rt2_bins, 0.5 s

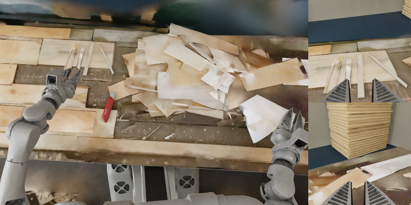R 297 -542 241, 77 -53 -34, -57 -82 0, 20. L 577 327 138, 79 -18 -59, -23 -97 -1, 37. Camera 86 14 1151, 30 -3 -95, -7 -100 1

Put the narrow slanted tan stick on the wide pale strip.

1 128 128 128 128 128 128 212 128 128 128 128 128 128 173
